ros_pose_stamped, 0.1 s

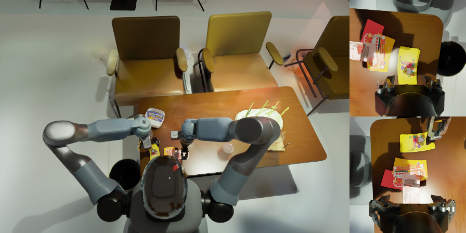R 322 -83 76, -2 10 -99, 100 6 -2, 103. L 354 95 55, 2 -10 -99, -23 97 -10, 69. Camera -95 -15 1231, 50 -2 -87, -1 -100 2
right_pose: {position: {x: 0.3218, y: -0.0833, z: 0.0761}, orientation: {x: -0.686, y: -0.726, z: -0.027, w: 0.042}}
right_gripper: {position: 0.1034}
left_pose: {position: {x: 0.3543, y: 0.0955, z: 0.0549}, orientation: {x: -0.114, y: 0.992, z: -0.051, w: 0.004}}
left_gripper: {position: 0.0693}

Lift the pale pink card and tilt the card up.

right_pose: {position: {x: 0.3238, y: -0.0980, z: 0.0721}, orientation: {x: -0.687, y: -0.727, z: -0.006, w: 0.008}}
left_pose: {position: {x: 0.3543, y: 0.0957, z: 0.0548}, orientation: {x: -0.114, y: 0.992, z: -0.051, w: 0.004}}
left_gripper: {position: 0.0701}
